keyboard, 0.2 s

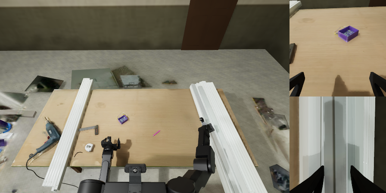R 566 1181 663, 63 65 43, 70 -71 4, 40. L -276 1147 550, 0 36 93, 100 3 -1, 99. Camera 1250, -1 75 66, 100 1 0

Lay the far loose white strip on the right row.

R> a11 r2 j1
